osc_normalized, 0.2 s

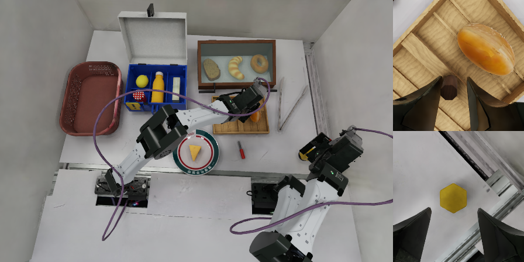R 149 -435 107, 51 -50 -70, -70 -72 0, 66. L 336 -175 46, 48 -46 -75, -67 -75 3, 32. Camera -26 25 839, 31 0 -95, 5 -100 2

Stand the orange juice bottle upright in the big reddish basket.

[0.000, 0.000, 0.000, 0.000, 0.000, 0.000, -0.53, -0.057, 0.094, 0.137, 0.065, 0.057, 0.003, 0.25]
